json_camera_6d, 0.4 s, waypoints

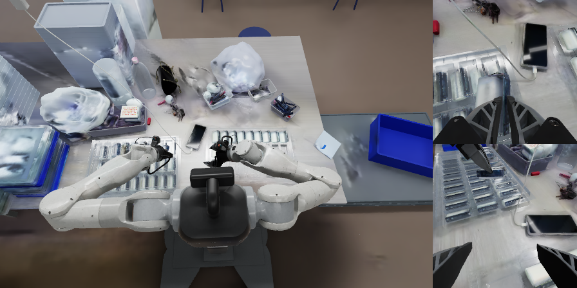R -33 59 1170, -70 9 71, 32 -85 42, 78. L -260 41 1201, 19 -6 98, 97 15 -18, 6. Camera 1232, -2 -46 -89
{"right": {"position": [-0.033, 0.059, 1.170], "rotation": [-0.637, -0.521, -0.568, 0.319, -0.849, 0.422], "gripper": 0.078}, "left": {"position": [-0.260, 0.041, 1.201], "rotation": [0.135, -0.987, -0.088, 0.973, 0.149, -0.179], "gripper": 0.006}}

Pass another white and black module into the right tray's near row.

{"right": {"position": [-0.080, 0.055, 1.171], "rotation": [-0.622, -0.529, -0.577, 0.322, -0.845, 0.427], "gripper": 0.080}, "left": {"position": [-0.144, 0.054, 1.187], "rotation": [0.207, -0.973, -0.100, 0.945, 0.225, -0.238], "gripper": 0.000}}
